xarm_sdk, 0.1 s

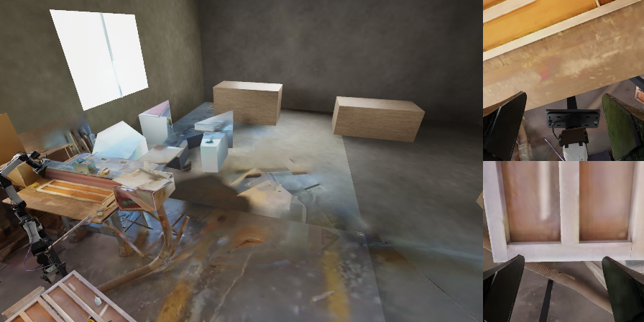R -85 -797 40, 3 -58 -81, -100 -5 0, 87. L 274 272 300, 45 -2 -89, 0 -100 3, 87. Camera -186 -2428 1556, 71 50 -50, 58 -82 0
right.set_servo_cartesian([-85.0, -796.5, 40.1, -179.7, -35.6, -87.3])
right.set_gripper_position(850)
left.set_servo_cartesian([274.2, 271.7, 300.0, 178.4, -26.7, 0.7])
left.set_gripper_position(850)

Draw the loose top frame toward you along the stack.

right.set_servo_cartesian([-82.1, -807.7, 44.1, -179.8, -37.6, -86.2])
